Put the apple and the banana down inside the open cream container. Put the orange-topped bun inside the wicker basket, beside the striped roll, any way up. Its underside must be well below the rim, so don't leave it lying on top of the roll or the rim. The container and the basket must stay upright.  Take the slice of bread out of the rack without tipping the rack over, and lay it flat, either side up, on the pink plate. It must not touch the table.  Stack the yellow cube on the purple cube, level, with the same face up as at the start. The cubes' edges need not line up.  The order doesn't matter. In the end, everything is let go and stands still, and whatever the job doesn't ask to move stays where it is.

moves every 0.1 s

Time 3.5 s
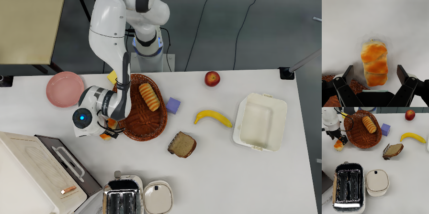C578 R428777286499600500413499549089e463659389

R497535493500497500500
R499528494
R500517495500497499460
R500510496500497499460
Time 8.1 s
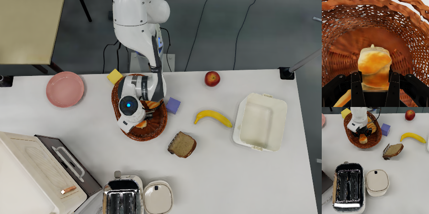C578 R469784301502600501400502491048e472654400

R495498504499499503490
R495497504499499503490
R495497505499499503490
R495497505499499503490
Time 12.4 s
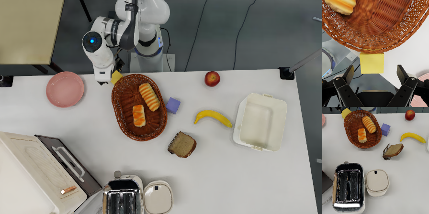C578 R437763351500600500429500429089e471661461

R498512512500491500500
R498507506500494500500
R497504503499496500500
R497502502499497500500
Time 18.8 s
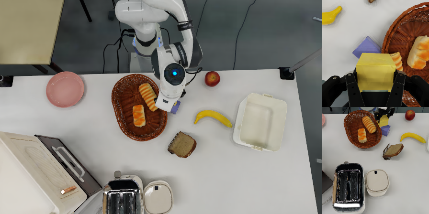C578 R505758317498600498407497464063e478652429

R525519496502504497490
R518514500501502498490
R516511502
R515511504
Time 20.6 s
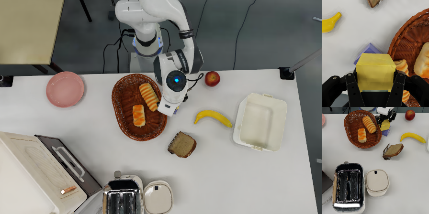C578 R508764314499600498406498467063e478651422

R514489510
R514490510
R514490511
R513491511
R513491511
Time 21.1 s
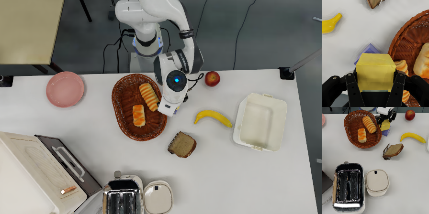C578 R508764314499600498406498467063e478651422

R513491511
R512492510
R509494508
R505497505
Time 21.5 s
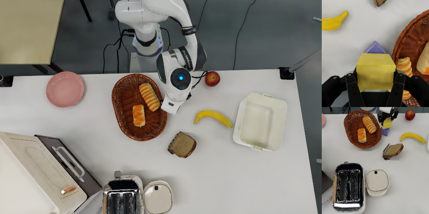C578 R511761317499600499406499466063e478651424

R501499502
hold
R499502499
R498502499
R498502499
R498502499
R498502499
R498502499
R499502499
R499502499
R499502499
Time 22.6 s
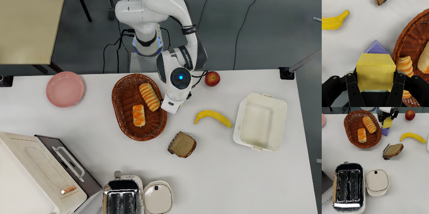C578 R511761317499600500406499467063e478651425

hold
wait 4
R501503498
R501507498
R501511498
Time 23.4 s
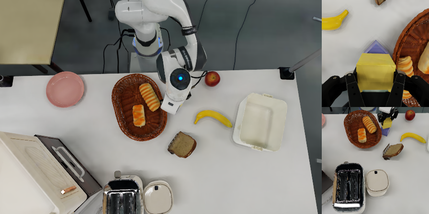C578 R511762317499600500406499467063e478651424

R500515499
R500515499
R500514499
R501509499
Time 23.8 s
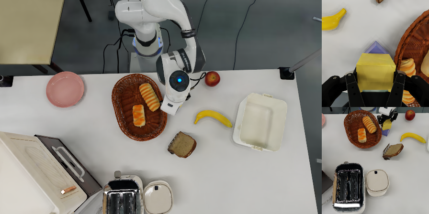C578 R511766317500600500406500467063e478651422

R501505499
R501504499
R501504499
R501504500
R500504500
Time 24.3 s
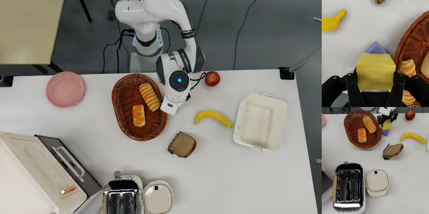C578 R511766317500600500406500467063e478651422

R500504500
R500504501
R500504501500500500527
R500504501500500500527
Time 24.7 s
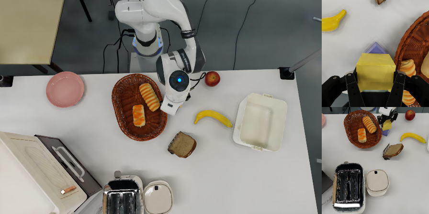C578 R511766317500600499406500467066e478651422

R500503501500500500527
R500502501501500500519
R501498500500499500507
R501496499
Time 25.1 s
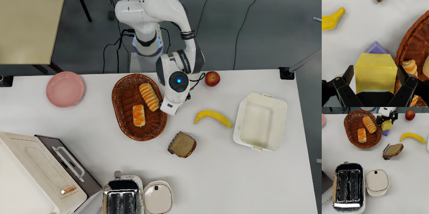C578 R511768317500600500406500467089e478651421

R501489499
R500482499
R500463499
R499446502
R499437504501498501500
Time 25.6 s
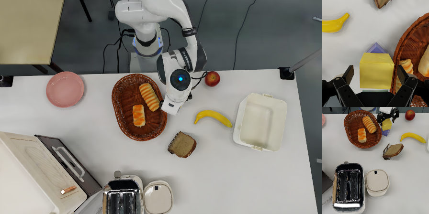C578 R512760316500600499406499466089e478651424

R499434505501496500500
R511453503502486500495
R523472500502477500495
R545501496503468500491
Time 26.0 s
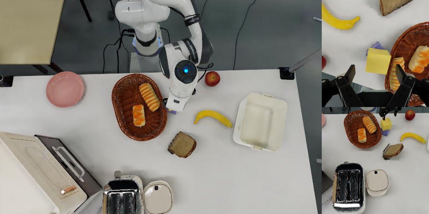C578 R515747315500600497412498453084e478652427

R561522492503464500500
R571537487503458500492
R574546481503455501500
R571547478502455501492
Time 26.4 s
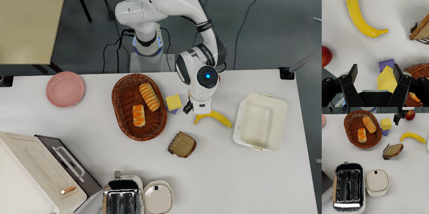C578 R536756314501600498439499421076e481652416

R570546476502458501495
R561539477501466501493
R553533479501473501500
R539523482501482501500
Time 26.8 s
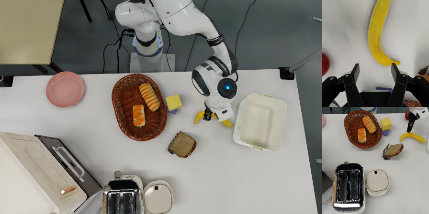C578 R553768311501600500469500405069e486655400

R528516485500488501500
R516507488500493501500
R508502491499496501500
R503499493
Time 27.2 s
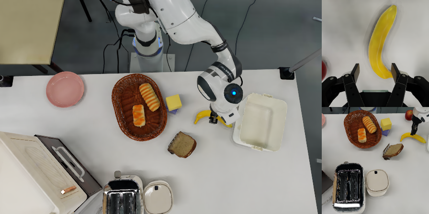C578 R559772309501600501475501403069e488658393

R501498495
R501498495
R500499496
R500499497
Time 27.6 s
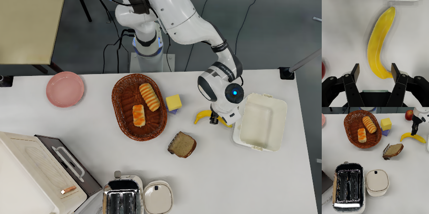C578 R559771308501600500477500403069e488658393

hold
hold
hold
hold
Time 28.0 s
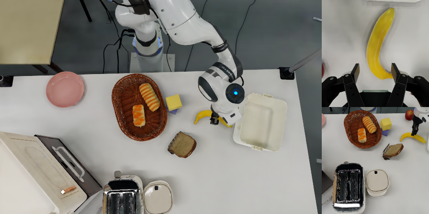C578 R559771307500600499477499403069e488658393

hold
hold
hold
hold
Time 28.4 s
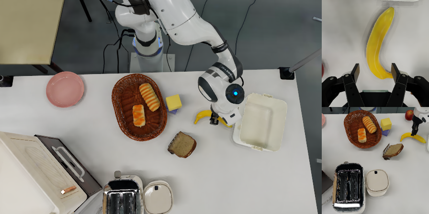C578 R559771307500600499477500403069e488658393

R500505501
R500510501
R500519501
R501527501
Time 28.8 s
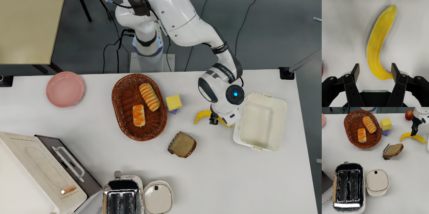C578 R559774308499600501477500403069e489659391

R501531500
R502533500
R502529500
R501523500
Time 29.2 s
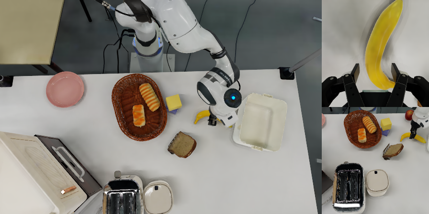C578 R559782308499600502478501403069e490661387

R501514500498501498460
R501507500498501498460
R501503500498501499460
R501502500498501499460
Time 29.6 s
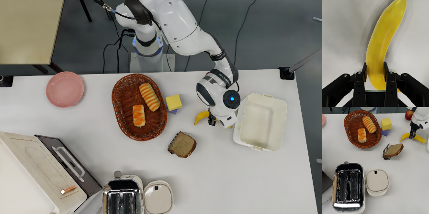C578 R559784308499600502478501403034e490662386

R501502500498501499465
R500502500498501499467
R500502500498501499468
R500502501499501499468
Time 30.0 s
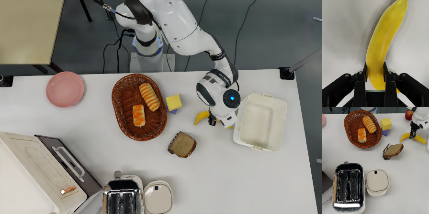C578 R559784307499600501477500403033e490662386

R499502502
R499502502
R499502502
R499502502
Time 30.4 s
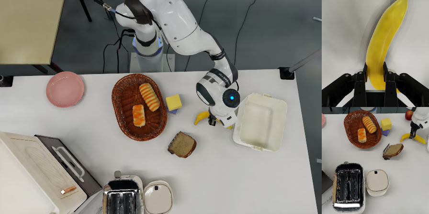C578 R559784307500600500476500403033e490662386

R499502502
R499502502
R499502502
R499502502
R499502502
R499502502
R499502502
R499502502
R499495502
R499487502
R499466502
R499445502
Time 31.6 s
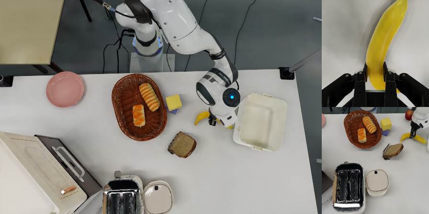C578 R559782307500600499476499403033e490661388

R498419503
R499401505
R500391507
R501389509503498499490
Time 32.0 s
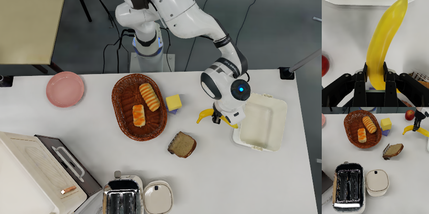C578 R559760305499600497474497403033e487657396

R508402507503488499490
R515415504504479499490
R534444496505468499490
R551467489506460499490
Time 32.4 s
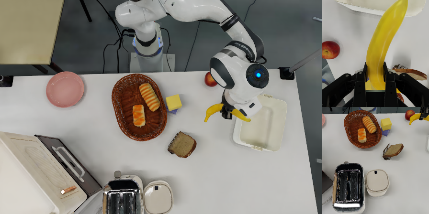C578 R563732306499600495494495400033e487656400

R568491481506453499490
R578507473505449500490
R584515467505449501490
R587517465505451501490
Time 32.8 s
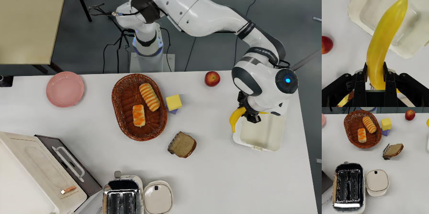C578 R581732302499600495536496407033e494662388

R585519464503454499490
R582521463502456497490
R566523468500460496490
R551524473499464495490
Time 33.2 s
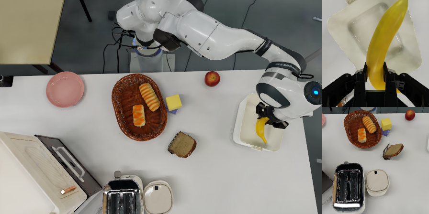C578 R605740294501600493573494432033e511680373

R530520481501474496490
R516513486501481497490
R507504489502489498490
R503497493502493498490
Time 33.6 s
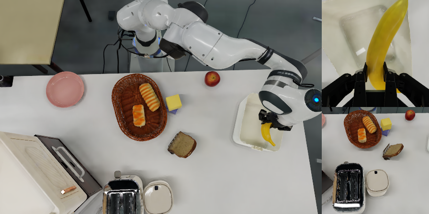C578 R613747290504600493586493449032e516688369

R501494495502496498490
R500494497502497498490
R499495497502497499490
R498496498502498499490
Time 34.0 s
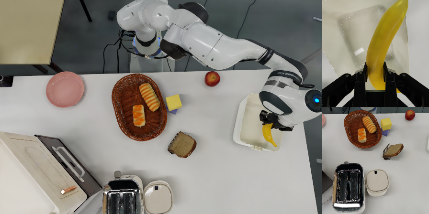C578 R614746289506600493587492451032e516689369

R497497498
R497499499
R497499500
hold
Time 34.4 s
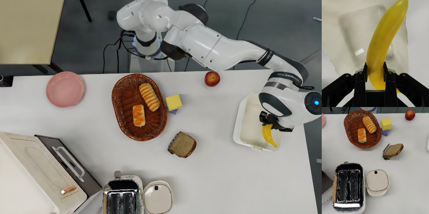C578 R613746289506600494587492452032e516690368

hold
hold
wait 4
R500508501501500501490
R500515501
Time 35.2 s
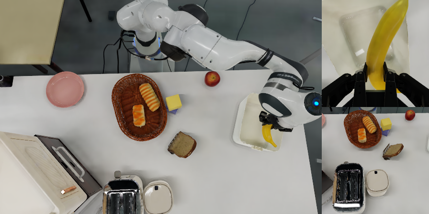C578 R613746289506600495587492452032e517691368

R500535501503500503490
R501553501504500504490
R501568500504500505490
R501575499503500504490
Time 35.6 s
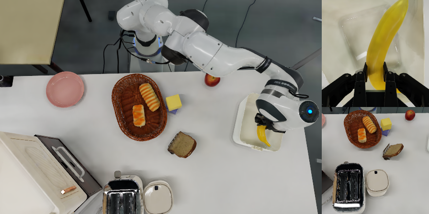C578 R612758290502600500588498452032e518694366

R503569496
R503559495
R502543496497500501490
R501532496496500501490
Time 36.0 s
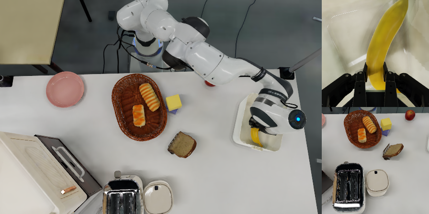C578 R613779290500600503588501453032e519701363

R500522496496501500490
R500518496496501500490
R499512496497501500490
R498508496497502500490
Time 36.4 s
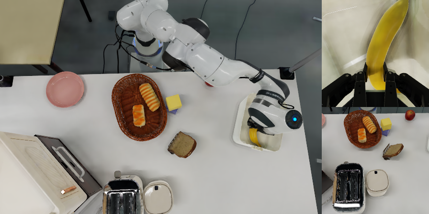C578 R613784290500600503588501453032e519702362

R499505496497502500490
R499503496497502500490
R499503496497502500490
R499503496497502500490
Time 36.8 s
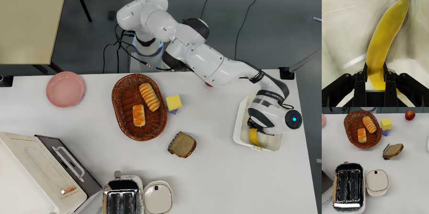C578 R613784290500600502588501453032e519702362

R498503497
R497502499
R497502500
R497502500
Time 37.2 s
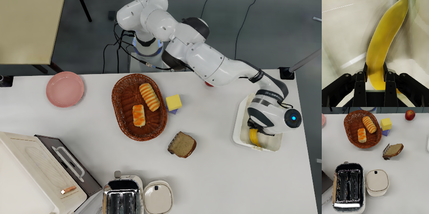C578 R614784289501600500588499452032e519701362

R497502500
R497502500
R497502500
R498502500
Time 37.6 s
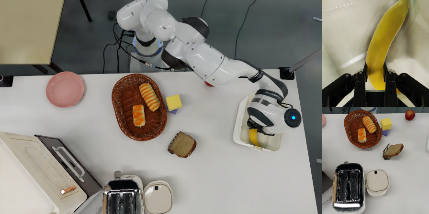C578 R613784289501600500587499452032e519701363

R498502500
R498502501
R498502501
R499502501501500501520
R499502501501500501520
R499502501501500501520
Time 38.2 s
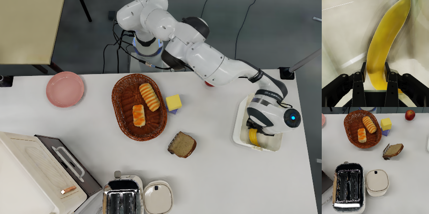C578 R612785289500600500587500451046e519701363

R501500501501500500512
R504489501
R505481501
R505462501
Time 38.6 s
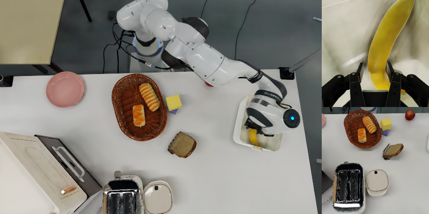C578 R612784288499600499587500451052e518700363

R504444502
R503421505500502498500
R502407507500504497500
R493406519501510498510
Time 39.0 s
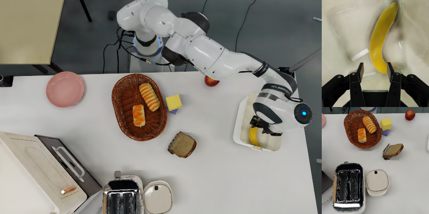C578 R612768288499600497586499450052e518697365

R485411531504516499510
R475434545504519499515
R476460543504516499506
R463477554504518499506
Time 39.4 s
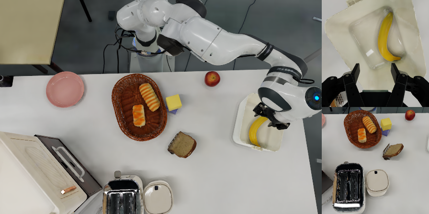C578 R606745296499600497576499435068e512682372

R452495565503520499505
R442506576502522499505
R432517587502522500509
R421534599503522503505
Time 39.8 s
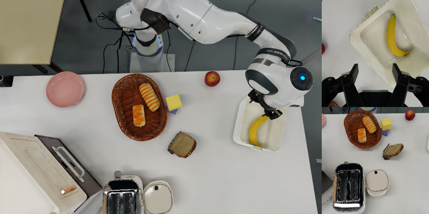C578 R598736308507600496559493420075e499665386

R413556609505520506508
R407573614506519508500
R406584611507517509507
R407584603506516508500
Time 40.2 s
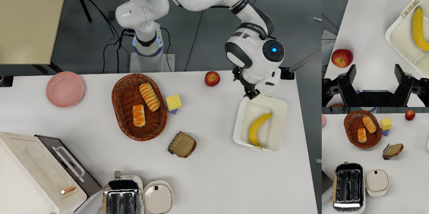C578 R584741330505600497546495411081e489654408

R420574583504514506507
R441553560500513502500
R468529534497510498505
R488515519497507497500
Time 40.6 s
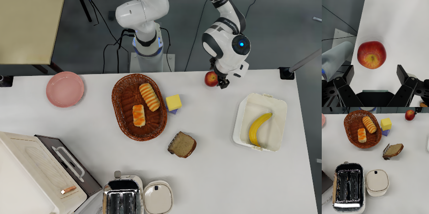C578 R560764351497600501533502405089e482652426

R501505510498503497500
R509499506499501497500
R513496505499500496500
R514494504499500496500
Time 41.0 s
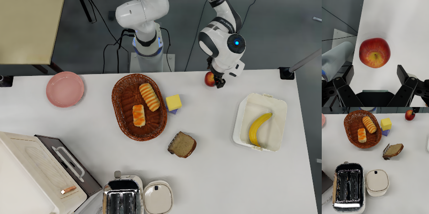C578 R558766352497600500530501405089e481652429

R514494505499499496500
R513493505499499497500
R511494504
R508495503
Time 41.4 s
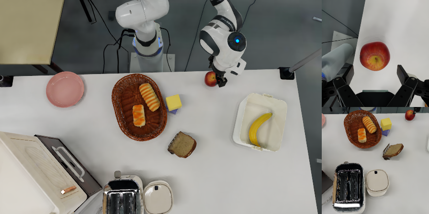C578 R561765353499600500530500405089e481652430

R505497501
R502499499
R501500499
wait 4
R501507498
R501514498
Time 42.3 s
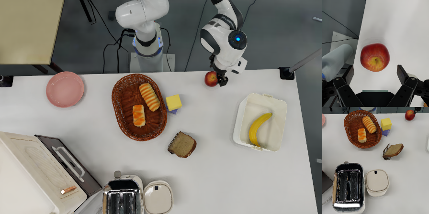C578 R561764353500600499530499405089e481652430

R500527498
R499539499
R498544499
R497544499
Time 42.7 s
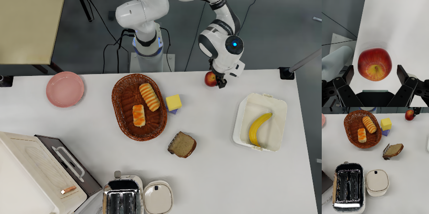C578 R562773354502600500531500405089e483652425

R496536498
R496529497
R496519497499501502460
R496511497498501502460
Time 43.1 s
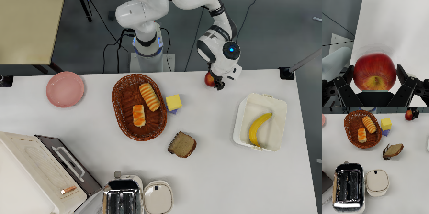C578 R563781354502600502531501405082e485652420

R496506497498501502460
R495505498498501502460
R495506498498500502460
R495506498498500502460
